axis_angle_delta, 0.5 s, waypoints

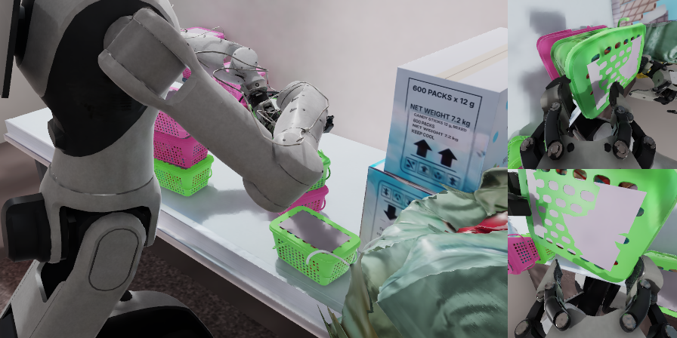R 411 -30 189, 20 49 -85, 24 -87 -44, 101. L 462 106 191, 10 -71 -69, -14 -70 70, 54. Camera -234 -1027 833, 42 77 -49, 88 -48 -1

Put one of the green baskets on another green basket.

right position: 0.2 0.9 3.6; rotation: 0.29 -0.81 -0.51 0.1; gripper: 10.2
left position: -0.2 -1.3 3.6; rotation: -0.25 0.56 -0.79 0.2; gripper: 5.3
